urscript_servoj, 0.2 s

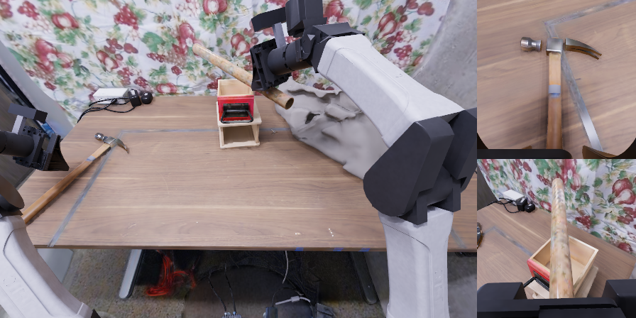R joints 17 127 135 -39 -19 -12, 557 -31 257, 68 54 -49, 63 -77 2, 30. L joints 43 140 131 -62 33 57, 428 568 79, 58 -20 -79, -34 -94 -1, 61. Camera 6 23 545, 69 1 -73, 0 -100 -1
servoj([0.2986, 2.2168, 2.3571, -0.6766, -0.3250, -0.2151]) # right
rq_move(153) # right
servoj([0.7549, 2.4370, 2.2890, -1.0769, 0.5742, 0.9970]) # left
rq_move(43) # left

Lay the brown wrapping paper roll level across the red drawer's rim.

servoj([0.2994, 2.2607, 2.3210, -0.6299, -0.3126, -0.2025]) # right
rq_move(255) # right
